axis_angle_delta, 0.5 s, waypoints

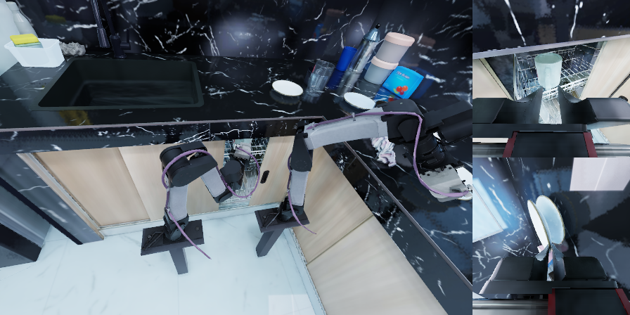R -111 -521 65, -30 -76 -58, 22 54 -82, 7. L 249 -79 -187, 91 -38 16, -39 -92 -1, 33. Camera -331 150 416, 65 -24 -72, -22 -97 11

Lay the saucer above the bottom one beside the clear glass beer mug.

right position: 0.0 0.0 1.0; rotation: -0.88 0.35 0.33 1.5; gripper: 0.0
left position: 0.0 0.0 0.0; gripper: 3.4
